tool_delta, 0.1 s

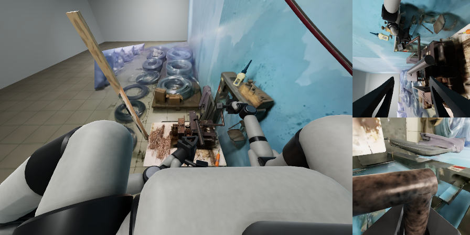R 376 528 593, 2 78 63, 3 -63 78, 14. L 83 433 251, 68 22 70, -1 96 -29, 58. Base. Camera 741, -1 72 69, 100 1 0

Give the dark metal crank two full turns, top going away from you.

R503483518504500500514 L500500500500500500501
